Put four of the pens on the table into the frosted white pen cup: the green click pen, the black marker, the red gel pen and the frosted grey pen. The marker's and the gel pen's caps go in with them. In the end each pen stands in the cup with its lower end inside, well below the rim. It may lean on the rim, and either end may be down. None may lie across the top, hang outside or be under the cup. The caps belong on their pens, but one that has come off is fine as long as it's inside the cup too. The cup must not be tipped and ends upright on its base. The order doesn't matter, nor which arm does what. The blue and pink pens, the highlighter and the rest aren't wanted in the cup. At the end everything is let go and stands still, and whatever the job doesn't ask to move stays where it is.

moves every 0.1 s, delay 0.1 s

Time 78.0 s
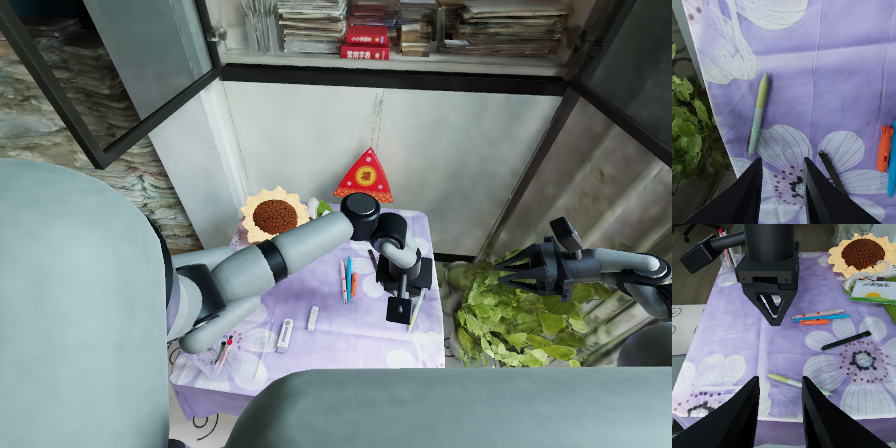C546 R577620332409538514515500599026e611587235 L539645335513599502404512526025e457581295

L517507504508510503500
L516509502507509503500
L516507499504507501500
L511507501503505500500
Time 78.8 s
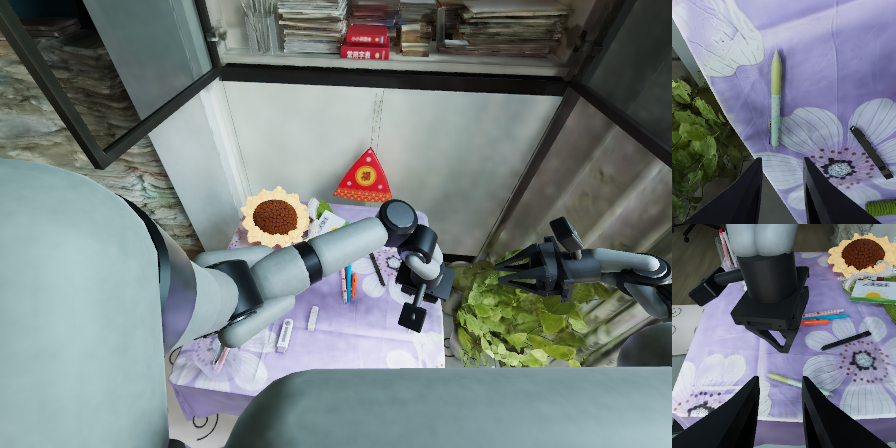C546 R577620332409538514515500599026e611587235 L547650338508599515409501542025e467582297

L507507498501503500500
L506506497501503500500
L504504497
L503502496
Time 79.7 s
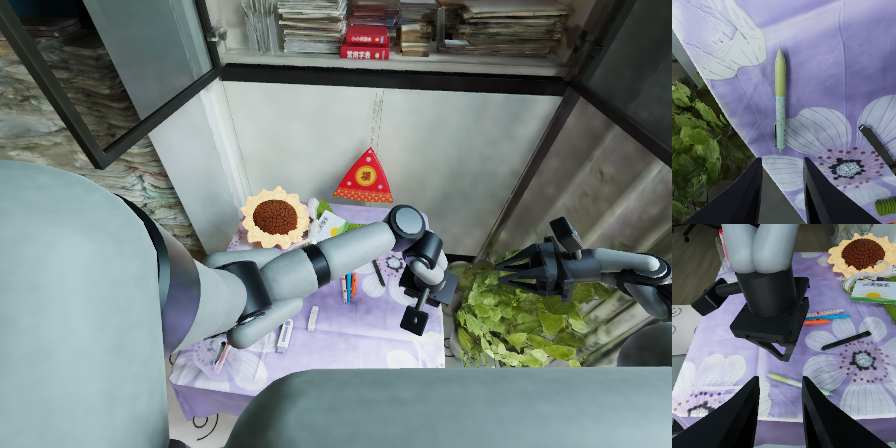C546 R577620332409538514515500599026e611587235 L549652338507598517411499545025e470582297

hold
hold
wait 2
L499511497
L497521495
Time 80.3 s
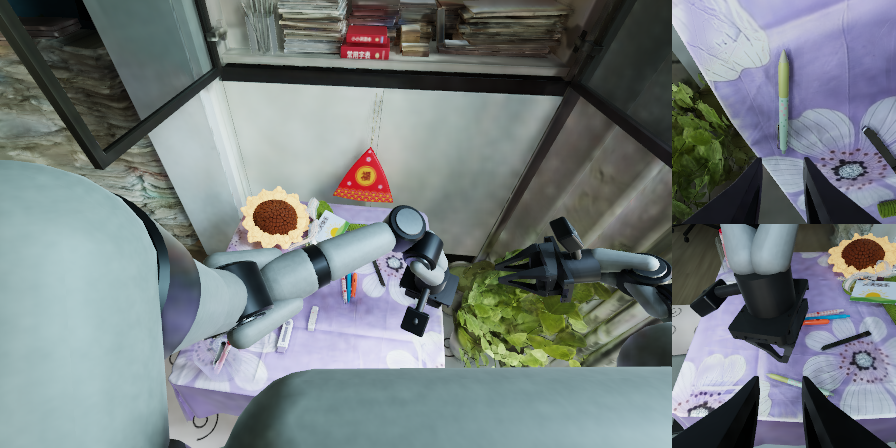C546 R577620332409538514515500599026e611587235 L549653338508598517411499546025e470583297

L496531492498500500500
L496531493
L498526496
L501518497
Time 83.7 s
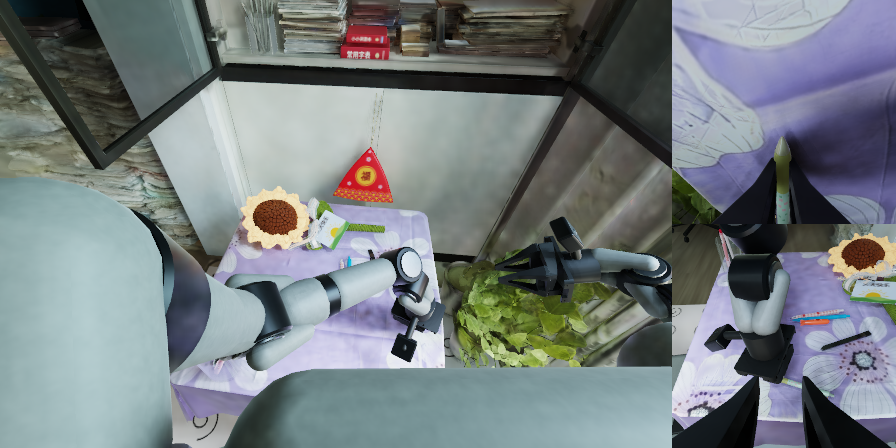C546 R577620332409538514515500599026e611587235 L548675334508598515411500546007e475588293

L499501500500500501504
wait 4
L499496500
L499491500
L499480500498498499500
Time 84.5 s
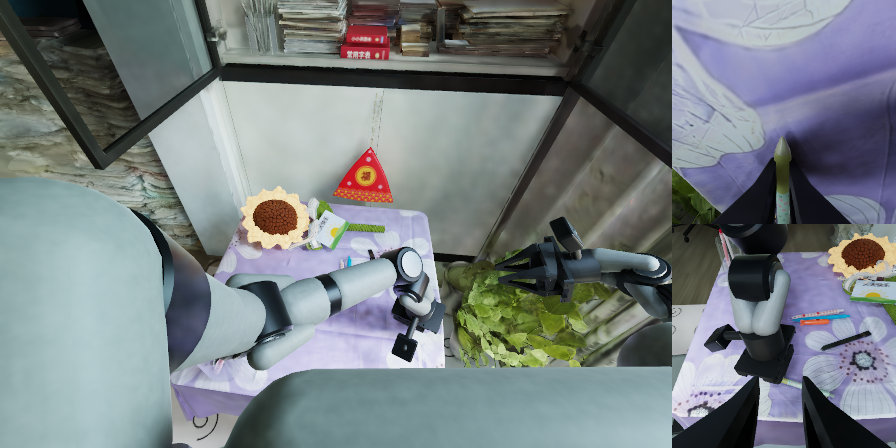C546 R577620332409538514515500599026e611587235 L547675334508599515411500546007e475588293

L498472500496496498500
L493471503494491496500
L488475504492487495500
L480480500490485495500
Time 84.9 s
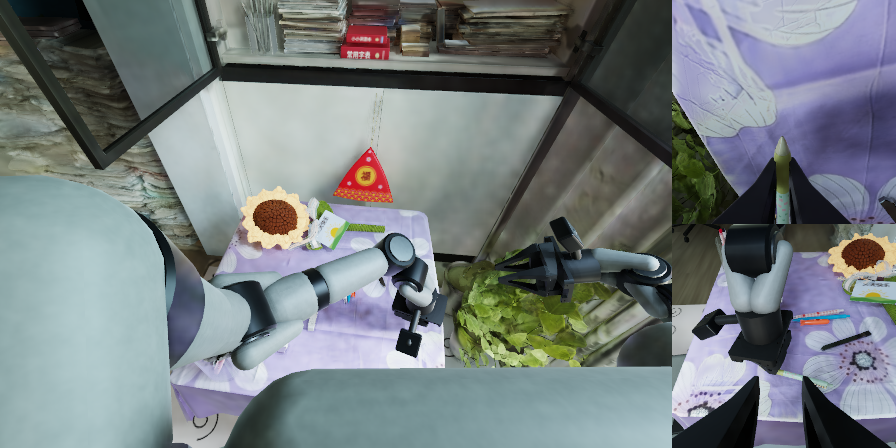C546 R577620332409538514515500599026e611587235 L546666332511599507408508538007e469588293

L477481498490485495500
L473481497489485495500
L470482494489485495500
L466481495490485495500
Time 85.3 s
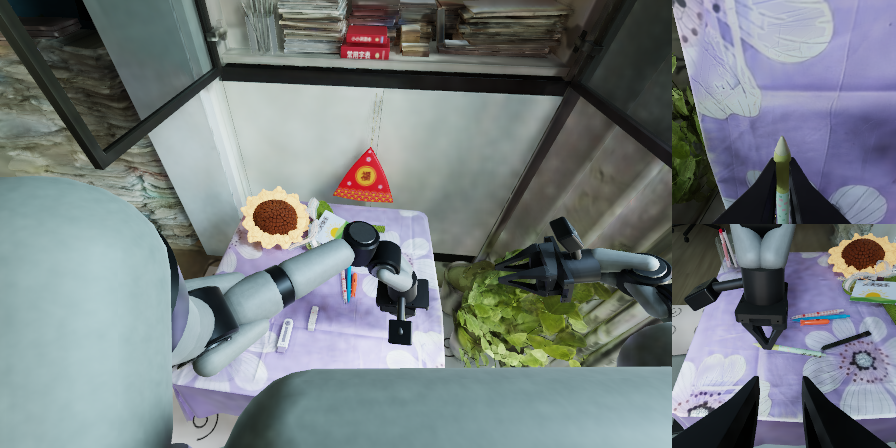C546 R577620332409538514515500599026e611587235 L539660331518598496403518519007e459587290

L465482494490486496500
L475488497493491498500
L476488497494491497500
L474483494493489495500
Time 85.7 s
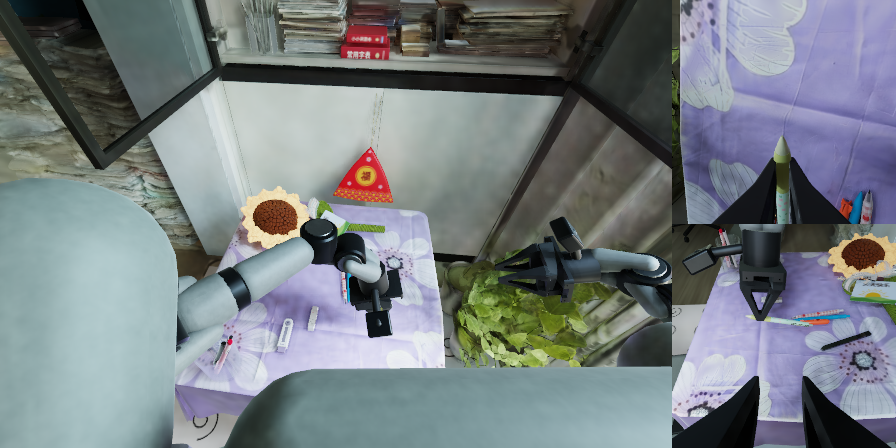C546 R577620332409538514515500599026e611587235 L526653328526596486403525496007e445584285

L472486497494490497500
L470489496493491498500
L472484494492490495500
L472484496494490496500
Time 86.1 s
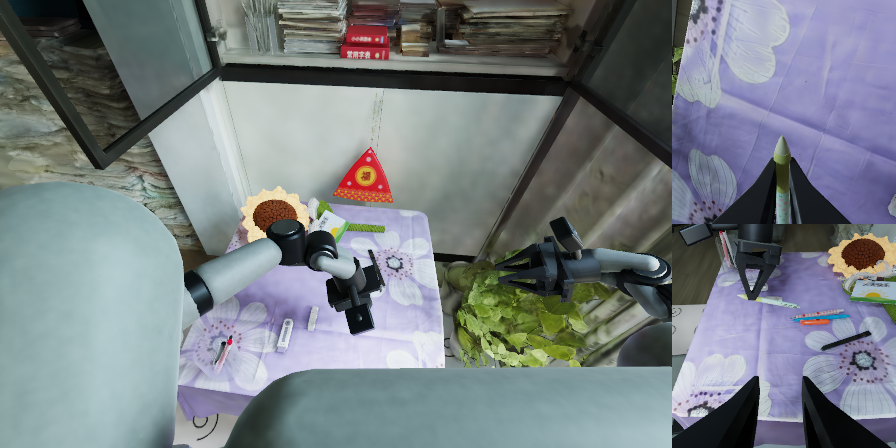C546 R577620332409538514515500599026e611587235 L515649325533592480406529480007e435580280

L469486497494490496500
L470484493493490495500
L470485495493490496500
L470486495493490496500
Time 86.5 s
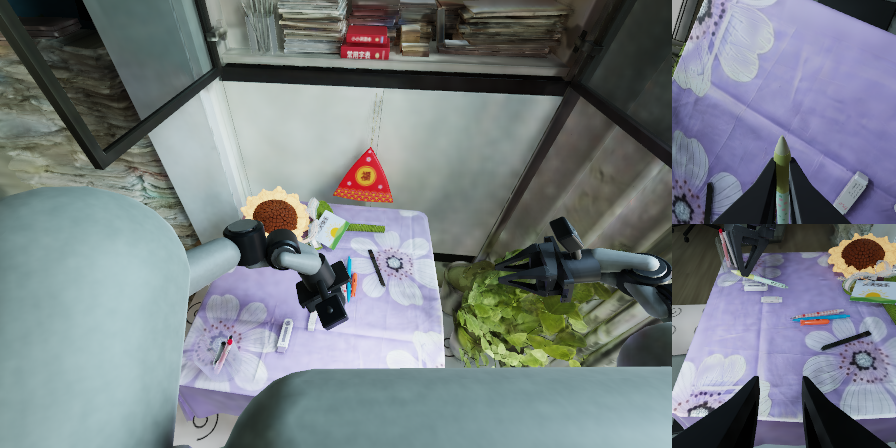C546 R577620332409538514515500599026e611587235 L503644323541588476412531464007e425573275

L470485494493490495500
L470485494494491496500
L469485494494490496500
L471483493493490495500
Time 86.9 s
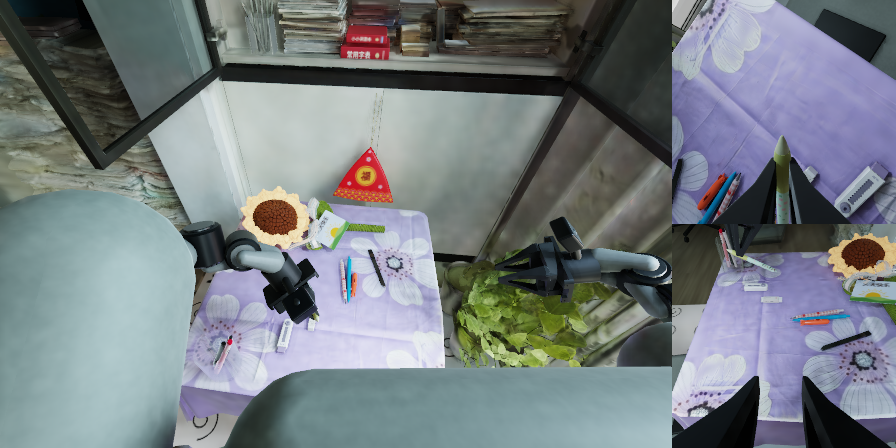C546 R577620332409538514515500599026e611587235 L492640321547584474419530449007e419565270

L472486494493491496500
L471486496493491495500
L468486496493489495500
L470488496494490496500
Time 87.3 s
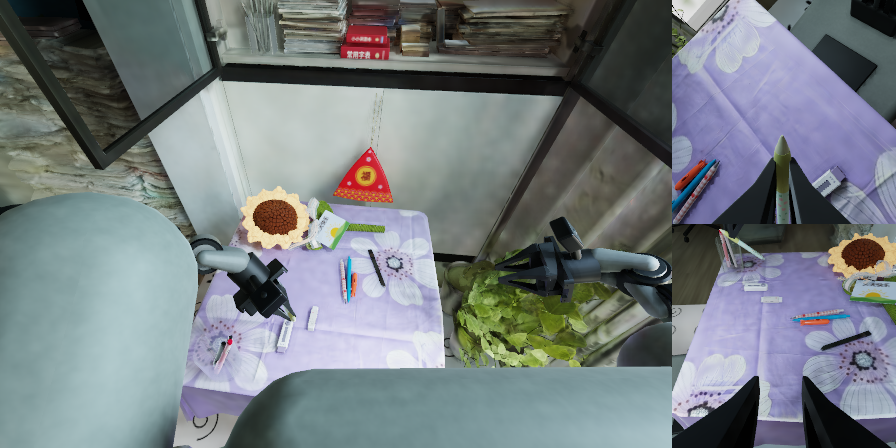C546 R577620332409538514515500599026e611587235 L481635317556578472429529436007e414557266

L471488495493490496500
L470487495492488495500
L475489496494491496500
L475490494493490496500
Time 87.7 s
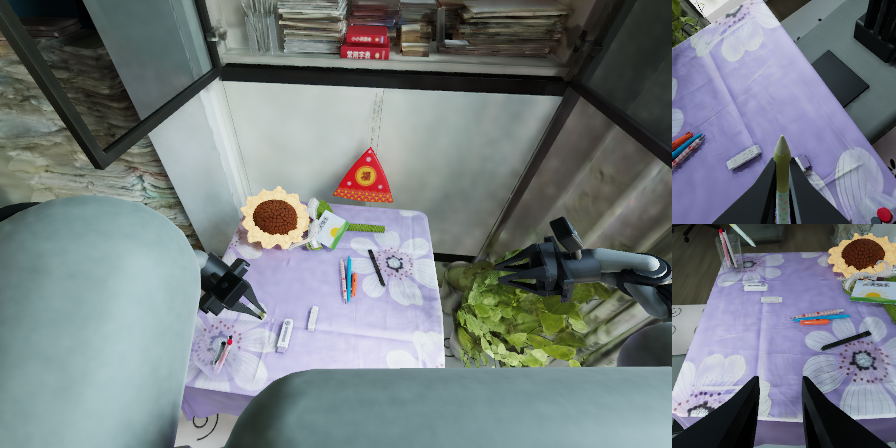C546 R577620332409538514515500599026e611587235 L466630316565571474443524422007e411548262

L475488493491488494500
L478493494493492497500
L480493495494493497500
L484490495493491494500
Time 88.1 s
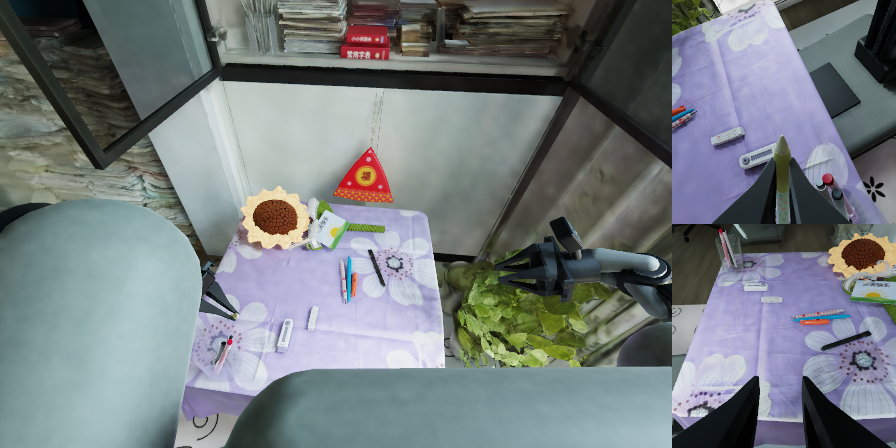C546 R577620332409538514515500599026e611587235 L457628314572566477455519412007e410544260

L482493495493491496500
L485495496493492497500
L490493497494493496500
L490495497494494497500
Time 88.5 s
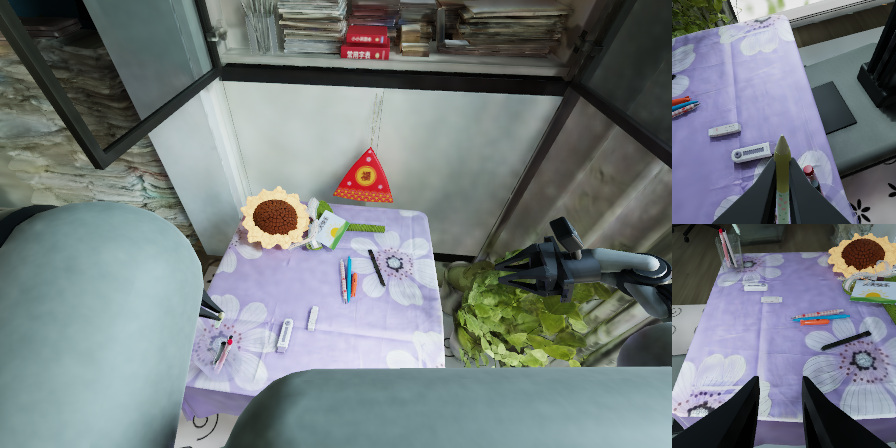C546 R577620332409538514515500599026e611587235 L451625313579558482470512405007e410542259

L491495497496495498500
L497496499498497498500
L497497499497496498500
L496496499496495497500
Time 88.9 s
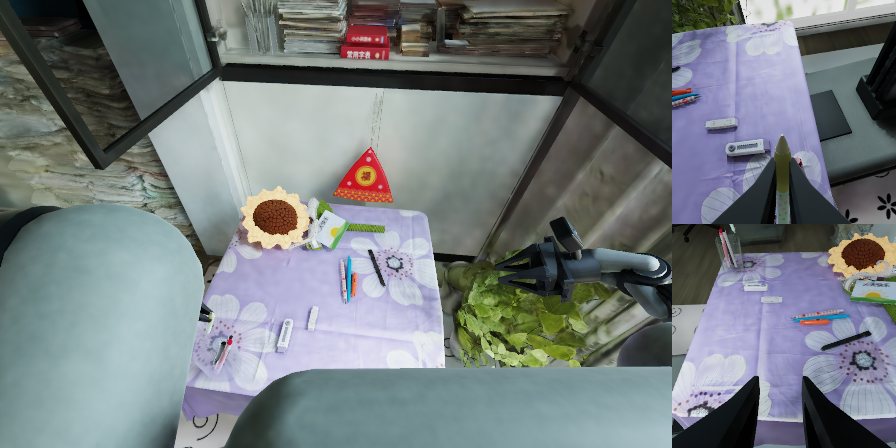C546 R577620332409538514515500599026e611587235 L448624312582555484477507403007e410540258

L493496498494494497500
L493497498494493497500
L496497499496496498500
L498499499
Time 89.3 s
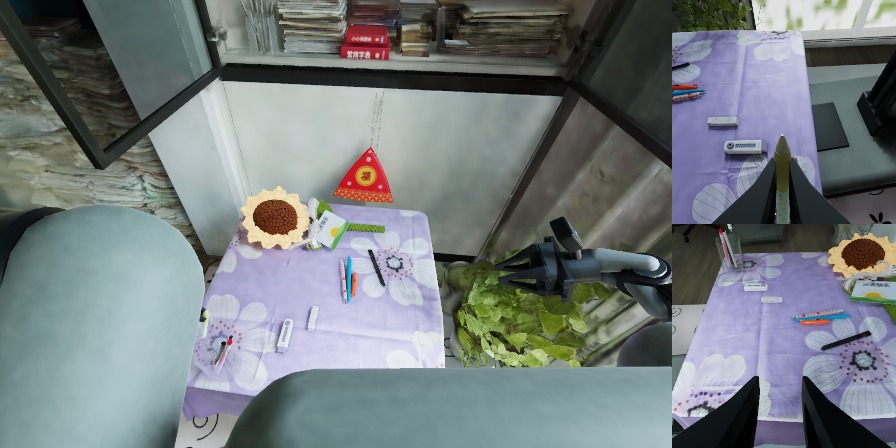C546 R577620332409538514515500599026e611587235 L446623311585551488485502401007e410540257

L500498500
L501498501
L502497501
L502497501
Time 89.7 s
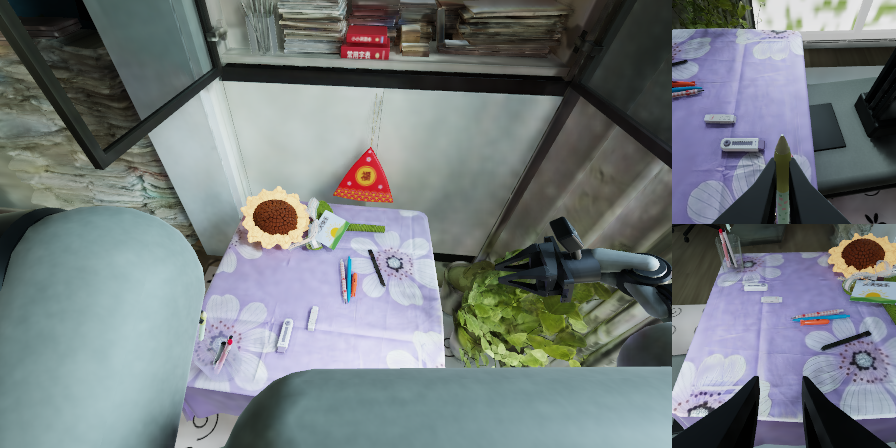C546 R577620332409538514515500599026e611587235 L445623311586550488486500401007e410539257

L502498501
hold
L501508499
L501517497
L501529497
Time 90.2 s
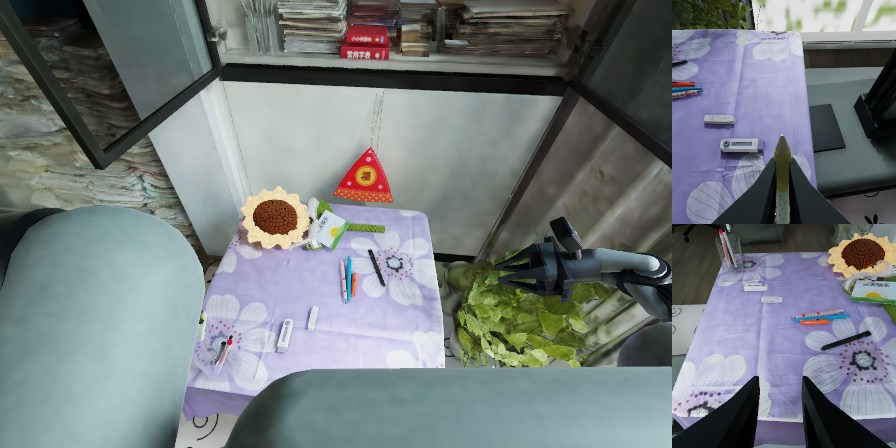C546 R577620332409538514515500599026e611587235 L445625311586550488486500401007e410541257

L502532498
L503528500
L504520500
L502516501
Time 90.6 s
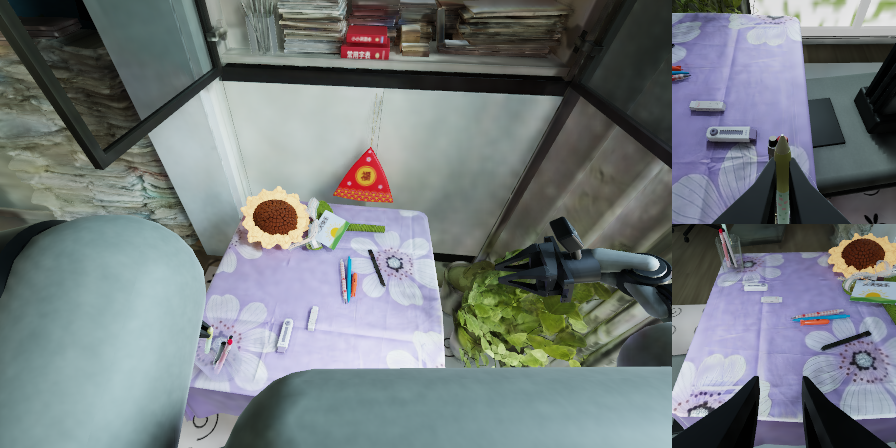C546 R577620332409538514515500599026e611587235 L445636310586550487486498401007e411550259

L501514502
L501513501
L502511499
L502509499
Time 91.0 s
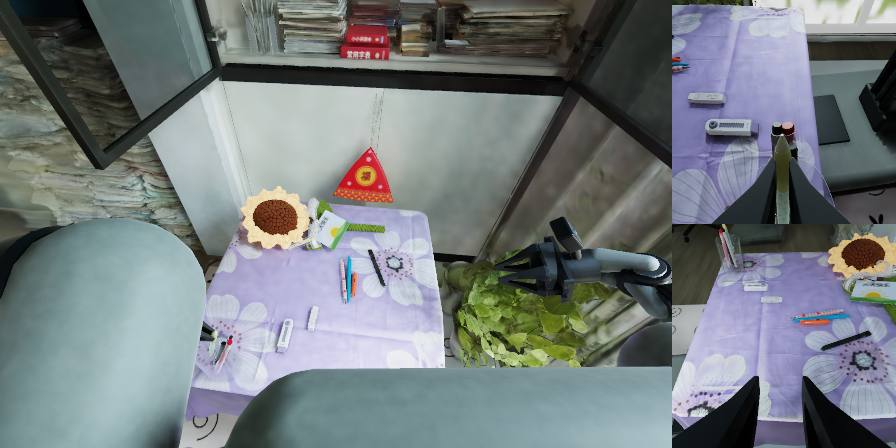C546 R577620332409538514515500599026e611587235 L445641310586550488487499401007e412555259

L501507499
L501507499
L501508499
L501508499
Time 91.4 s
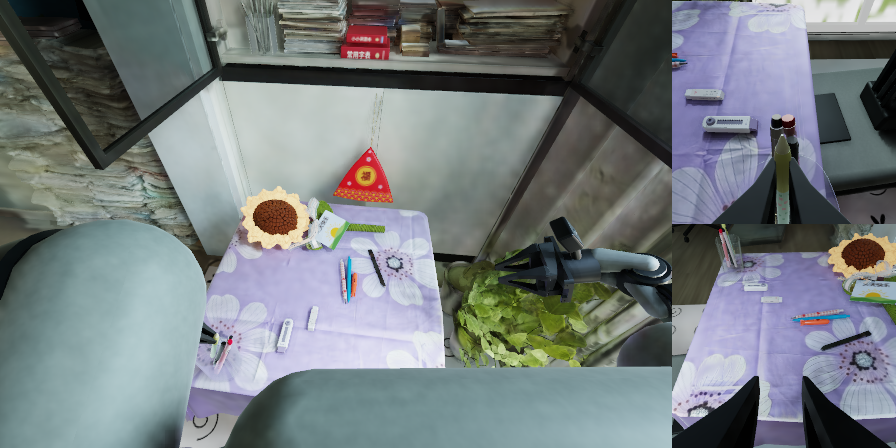C546 R577620332409538514515500599026e611587235 L445643310586550488487499401007e412557260

L502505499501500499519
L501502499501500500519
L501501500501500500514
hold
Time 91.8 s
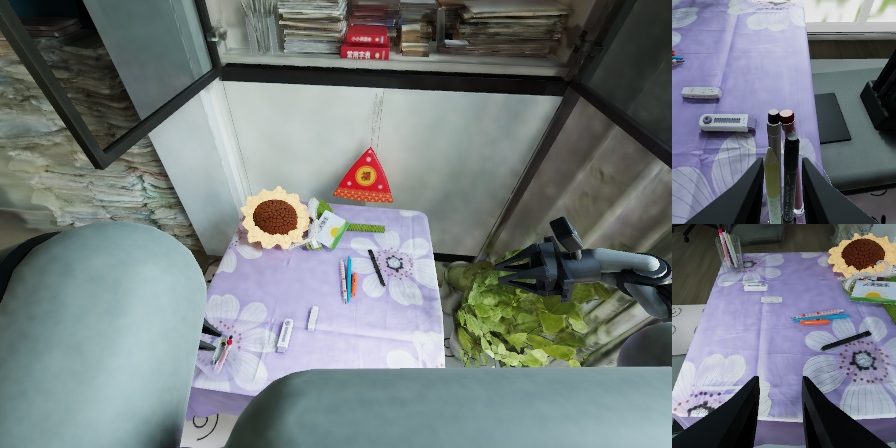C546 R577620332409538514515500599026e611587235 L445645310586550488487499401024e413559260

hold
hold
hold
hold
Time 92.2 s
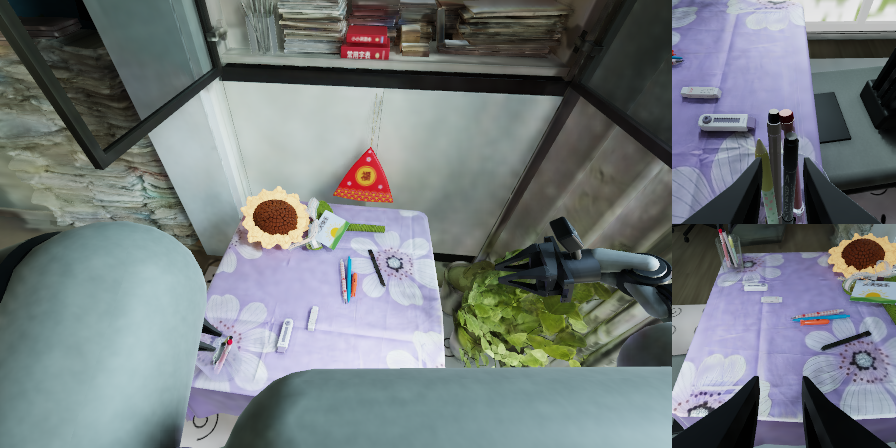C546 R577620332409538514515500599026e611587235 L445645310586550488487499401025e413559260

hold
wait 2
L493498501
L486496502
L474491503
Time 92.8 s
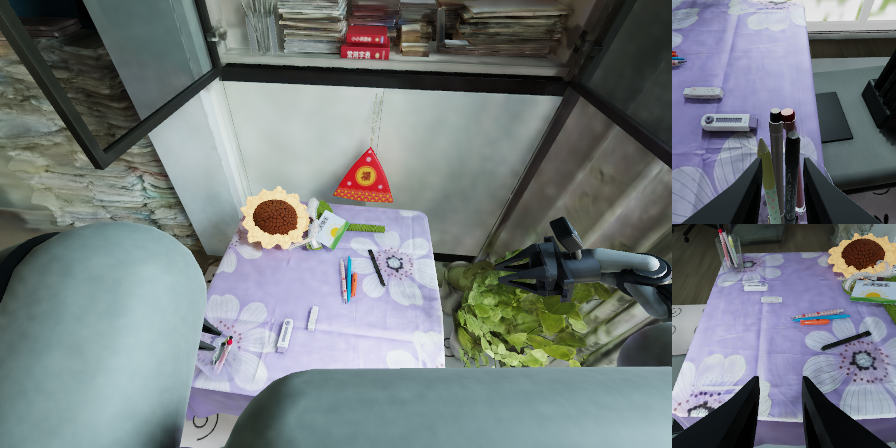C546 R577620332409538514515500599026e611587235 L444644310586550489487500401025e413559260

L469487504
L471487503
L470478503500501500517
L467469503500501500517
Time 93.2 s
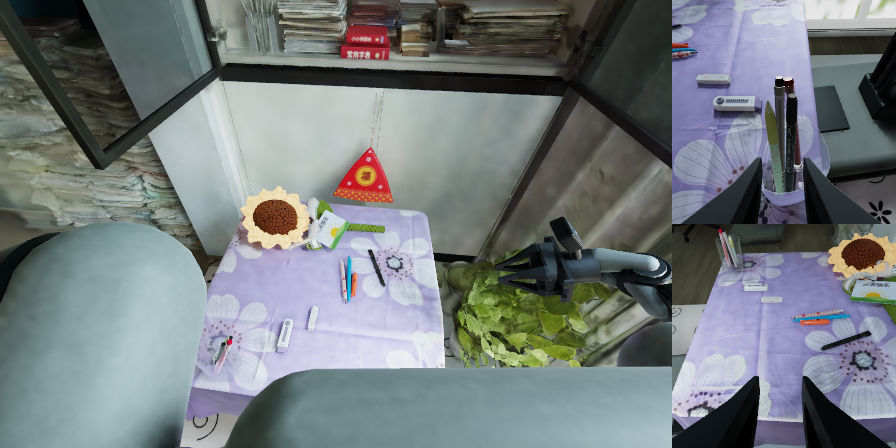C546 R577620332409538514515500599026e611587235 L433639312586549489487500401029e412559260

L462460505500500501527
L464456505500498503519
L477472504500500501511
Re501518497 L491489501e492499488
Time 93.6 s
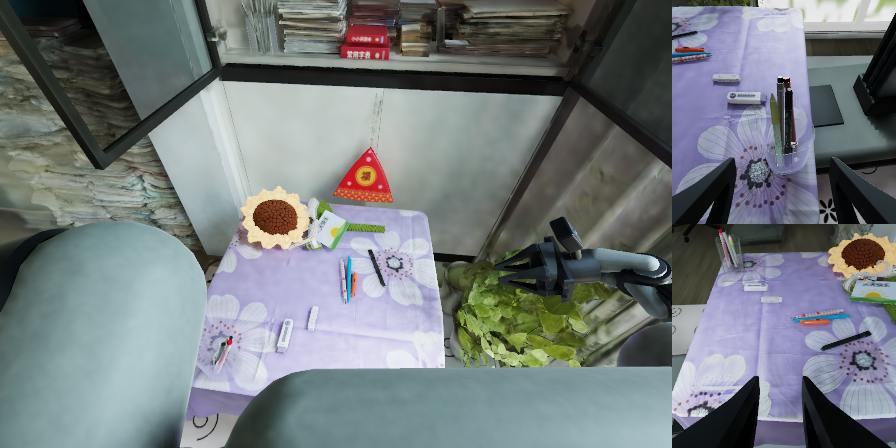C546 R577620332409538514516500599026e612588235 L420625314585551491488502401058e410553259

R499502500e501516498 L499504495497502498500e495509492
R499507498 L501516486494502498500
R500506498e498504499 L499513490495502499500
Re496497500 L499505498
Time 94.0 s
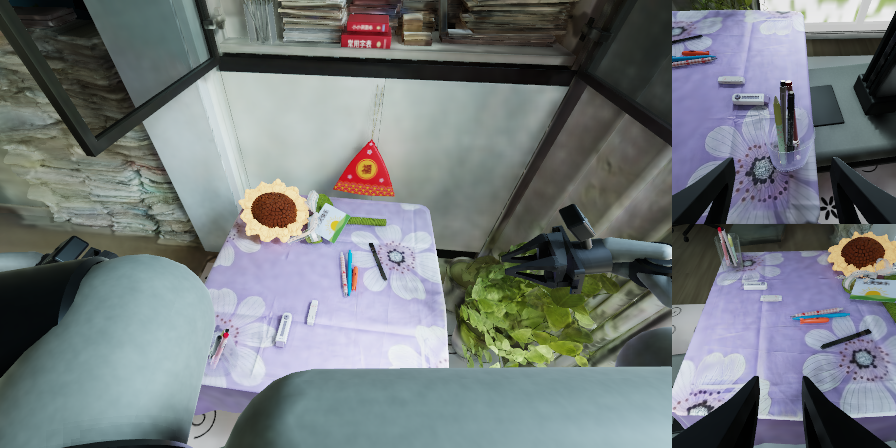C546 R575613332409538514515500599026e611585234 L418616313586551491488502401059e407544255

R499493500e497489500 L499501497
R500492501e499486501 L501501495498501498500e503495503
R500493500e499487501 L502500497e503495503
R501494500 L501496502e503494504
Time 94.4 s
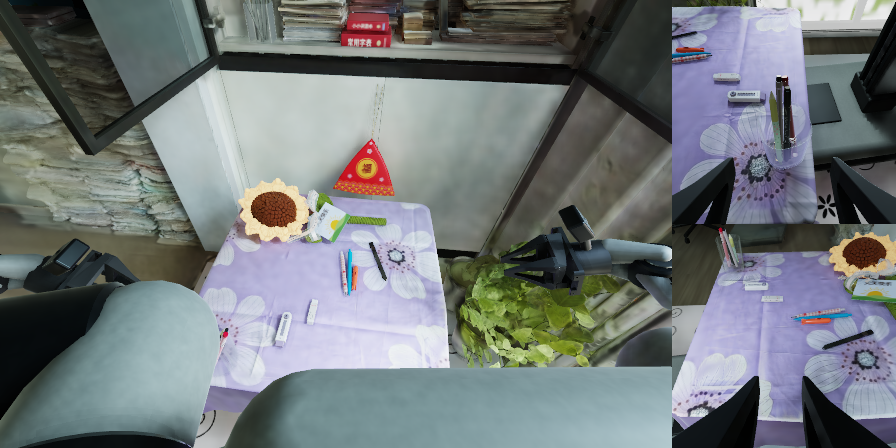C546 R574612332408538513514501599026e611585234 L418617311586550489488499401059e406545254

Re496496501 L495492510503501501500
R498508498e494495501 L497498509503502501500
R501502499e494491500 L502506496
R502493502e497489501 L502507492497500498500e503499501
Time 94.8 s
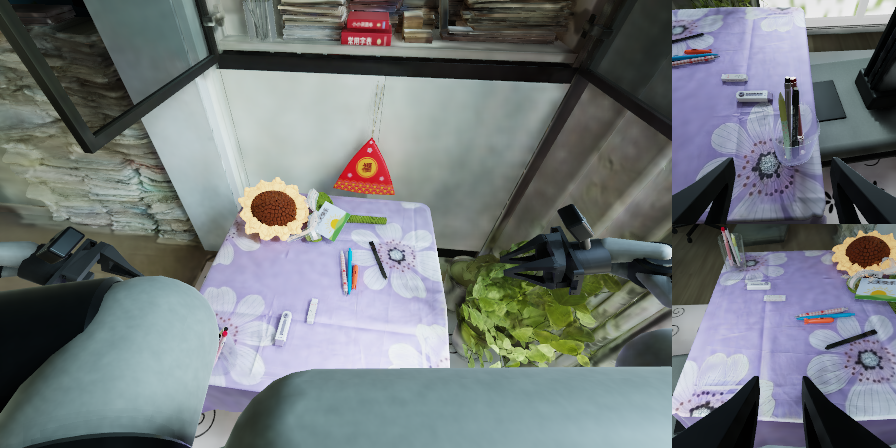C546 R574612331408538513515501599026e611584234 L417614313585551490488502401059e406543255

R500496501e499487502 Le503496502
Re496491501 L501496504
L504498500
L504500501
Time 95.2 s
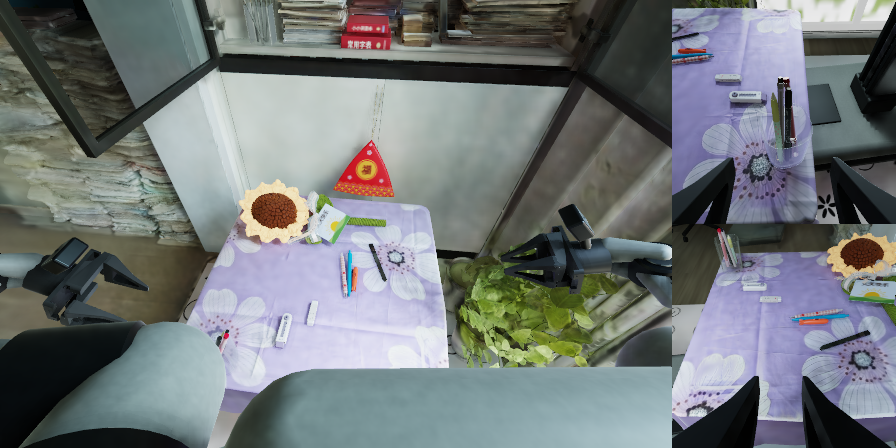C546 R576609333409538514515500599026e612581235 L417613313586551489487500401059e407542256

L502499505
L502499505
L502500502
hold
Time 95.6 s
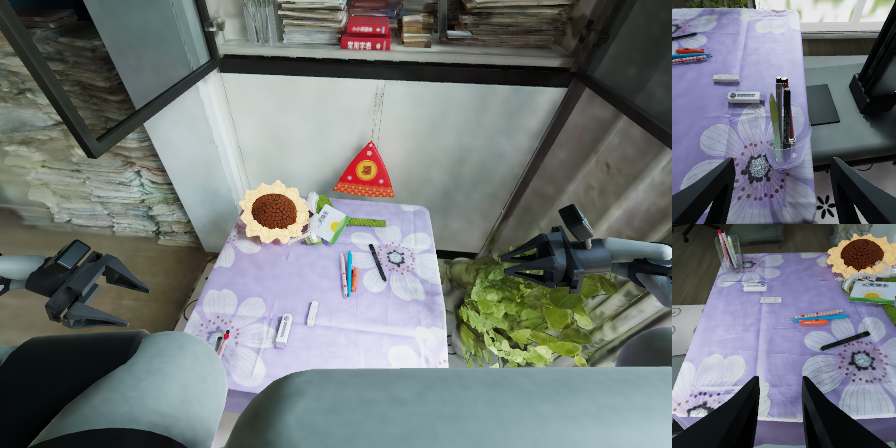C546 R576609332409538514515500599026e612581235 L418614313586550489487500401059e407543256

hold
hold
L500498502
hold
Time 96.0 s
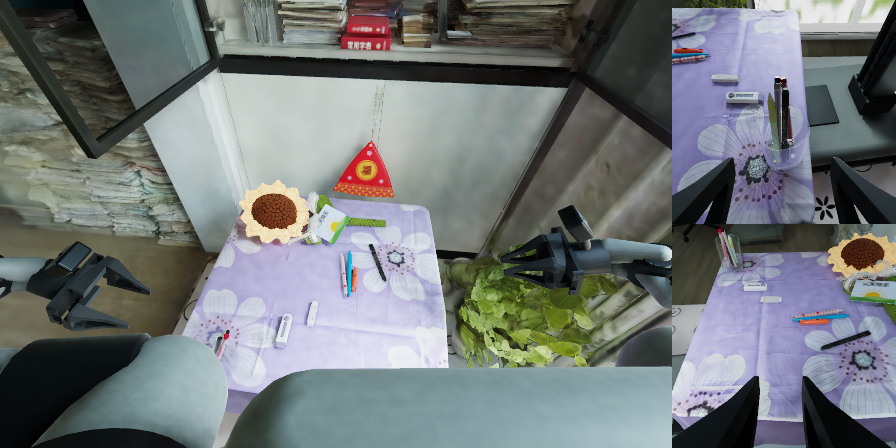C546 R576610332409538514515500599026e612581235 L418614313586550489487499401059e407543256

hold
hold
hold
hold
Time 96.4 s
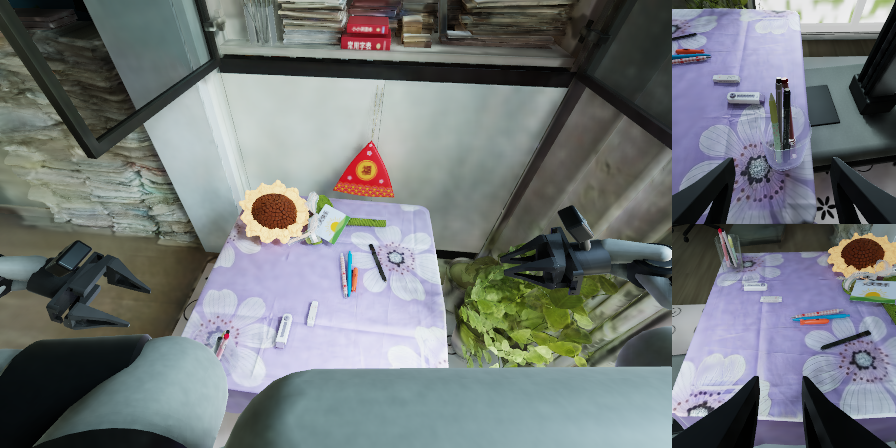C546 R576610332409538514515500599026e612581235 L418614313586550489487500401059e407543257

hold
hold
hold
hold
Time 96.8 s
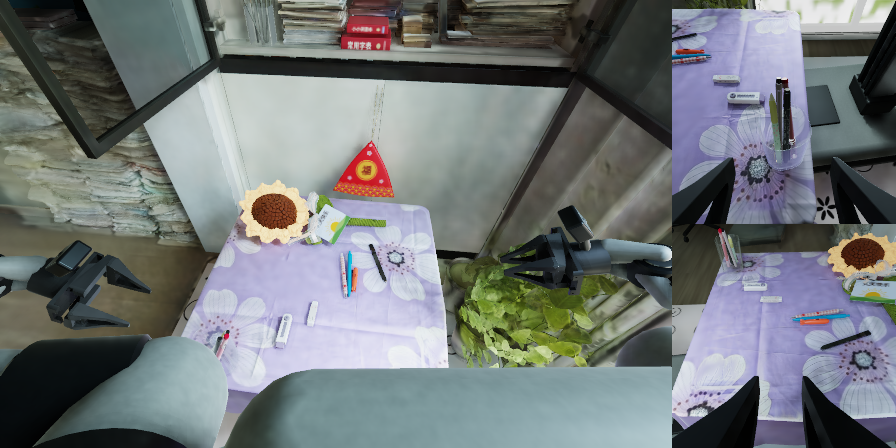C546 R576610332409538514515500599026e612581235 L418614313586550489487500401059e407543257

hold
hold
hold
hold
